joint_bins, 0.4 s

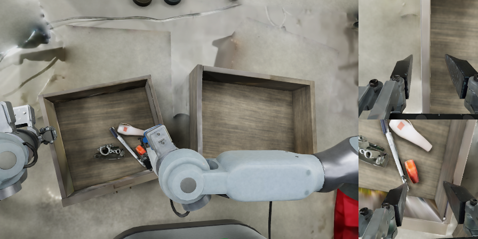R joints -18 81 -64 94 119 -26 77, 286 116 151, 14 8 -99, 45 -89 -1, 46. L joints 61 -17 9 -102 -110 31 -41, 341 412 157, 20 4 -98, 23 -97 0, 39. Camera 296 195 871, 11 -22 -97, -2 -98 21

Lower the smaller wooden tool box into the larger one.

140 122 124 129 154 150 131 108 115 130 145 130 126 123 131 99
